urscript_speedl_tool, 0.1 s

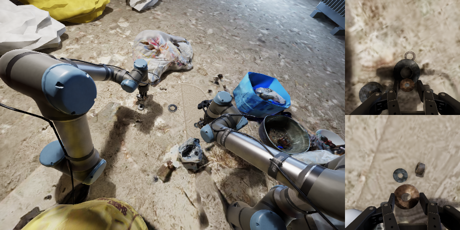R 291 794 369, 0 100 0, 88 0 47, 55. L -132 830 599, -5 100 3, 40 -1 92, 43. Camera 850, 9 87 48, 99 -10 0

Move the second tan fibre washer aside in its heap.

speedl(in_tool([0.000, 0.000, 0.000, 0.00, 0.00, 0.00]), a=5) # right
rq_move(124) # right
speedl(in_tool([-0.002, -0.001, 0.008, 0.00, 0.00, 0.00]), a=5) # left
rq_move(129) # left
